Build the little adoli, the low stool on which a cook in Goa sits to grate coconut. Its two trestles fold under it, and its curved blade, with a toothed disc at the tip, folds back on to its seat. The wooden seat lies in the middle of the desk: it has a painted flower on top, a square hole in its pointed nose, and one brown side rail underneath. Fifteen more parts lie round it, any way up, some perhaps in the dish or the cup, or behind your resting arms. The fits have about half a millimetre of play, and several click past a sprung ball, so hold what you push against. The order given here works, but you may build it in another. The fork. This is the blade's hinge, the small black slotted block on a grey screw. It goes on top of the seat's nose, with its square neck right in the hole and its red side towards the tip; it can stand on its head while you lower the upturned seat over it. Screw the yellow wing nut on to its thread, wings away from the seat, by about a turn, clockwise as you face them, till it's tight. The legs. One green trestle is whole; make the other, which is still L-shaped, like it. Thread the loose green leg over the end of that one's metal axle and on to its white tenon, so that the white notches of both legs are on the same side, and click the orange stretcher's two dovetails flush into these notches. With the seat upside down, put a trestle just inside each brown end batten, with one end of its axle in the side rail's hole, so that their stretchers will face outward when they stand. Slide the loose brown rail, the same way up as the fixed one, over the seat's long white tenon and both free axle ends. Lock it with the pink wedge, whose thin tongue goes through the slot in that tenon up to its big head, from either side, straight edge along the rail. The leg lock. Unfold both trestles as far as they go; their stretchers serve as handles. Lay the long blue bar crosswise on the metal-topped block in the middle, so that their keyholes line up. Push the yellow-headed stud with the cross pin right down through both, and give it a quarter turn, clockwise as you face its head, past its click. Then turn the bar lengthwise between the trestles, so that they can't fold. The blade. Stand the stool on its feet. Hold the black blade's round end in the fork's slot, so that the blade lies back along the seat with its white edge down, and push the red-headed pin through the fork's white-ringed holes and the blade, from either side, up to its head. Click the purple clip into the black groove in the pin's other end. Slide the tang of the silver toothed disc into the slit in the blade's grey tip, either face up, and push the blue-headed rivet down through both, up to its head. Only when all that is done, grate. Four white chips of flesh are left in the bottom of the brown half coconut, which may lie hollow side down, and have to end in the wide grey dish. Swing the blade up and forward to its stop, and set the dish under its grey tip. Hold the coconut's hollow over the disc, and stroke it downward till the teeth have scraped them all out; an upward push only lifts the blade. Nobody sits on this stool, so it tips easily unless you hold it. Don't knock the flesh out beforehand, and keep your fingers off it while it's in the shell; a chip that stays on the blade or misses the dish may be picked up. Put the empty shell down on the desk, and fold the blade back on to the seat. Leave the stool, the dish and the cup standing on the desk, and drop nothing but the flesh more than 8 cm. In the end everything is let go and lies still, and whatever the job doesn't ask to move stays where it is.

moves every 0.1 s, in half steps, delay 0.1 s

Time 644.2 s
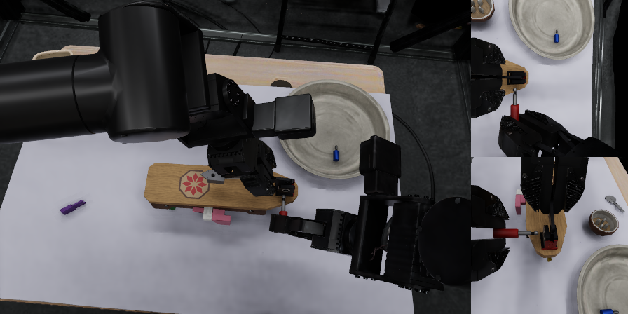C566 R522657288454584529586550494014e579523254 L516650306542591498494500400005e419577283

L502496502
L502496502
L502496502
L502496502
L502496502
L502496500
L502496500
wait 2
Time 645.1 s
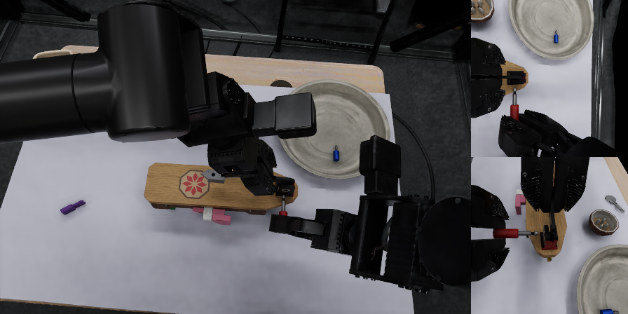C566 R522657288454584529586550494014e579523254 L517650306542591498494500400005e419577283

hold
hold
L498502498502498498496
hold
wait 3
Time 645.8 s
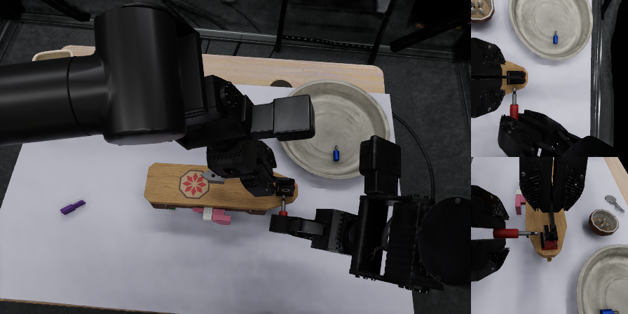C566 R522657288454584529586550494014e579523254 L517650306543590499495502400005e418577282

L498500500498500502496
L498500502498500504496
hold
hold
hold
